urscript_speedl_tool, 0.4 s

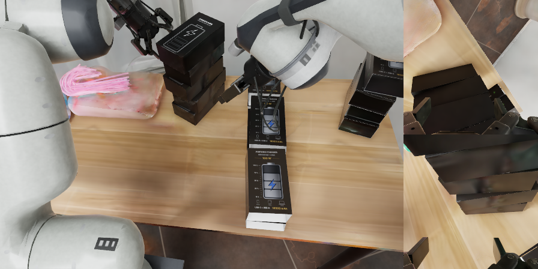R 33 593 550, -55 81 21, 59 20 78, 88. L -157 596 770, 56 82 -10, 60 -32 73, 88. Camera 780, -6 82 57, 100 8 0

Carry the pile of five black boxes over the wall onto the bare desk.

speedl(in_tool([-0.003, 0.029, 0.129, -0.02, -0.03, -0.02]), a=5) # right
rq_move(0) # right
speedl(in_tool([0.027, -0.070, 0.131, -0.03, -0.01, -0.02]), a=5) # left
rq_move(0) # left
